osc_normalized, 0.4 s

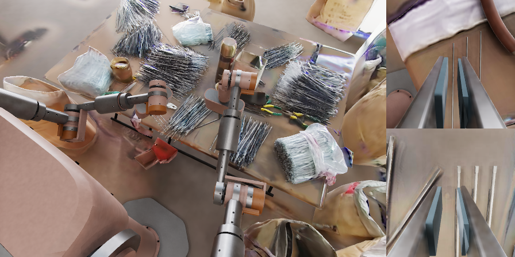R 600 -95 45, 19 2 -98, 11 -99 0, 12. L 459 170 38, 12 36 -93, 95 -31 0, 7. Camera 101 -276 837, 42 28 -86, 56 -83 0

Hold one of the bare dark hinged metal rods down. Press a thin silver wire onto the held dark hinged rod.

[0.009, -0.005, 0.003, 0.000, 0.000, 0.000, 0.68, 0.009, 0.001, 0.000, 0.004, -0.004, -0.001, 0.82]
